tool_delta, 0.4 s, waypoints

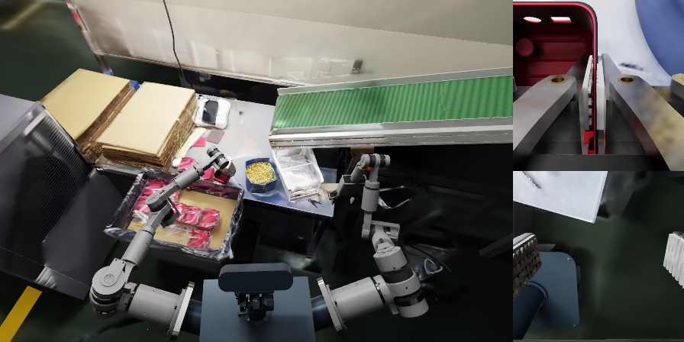R 380 1181 622, -3 100 0, 100 3 4, 81. L -144 1217 807, 13 95 29, 90 0 -43, 2. Camera 1311, -1 83 56, 100 1 0

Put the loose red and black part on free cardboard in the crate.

R500500500500500500500 L522501432488502533498
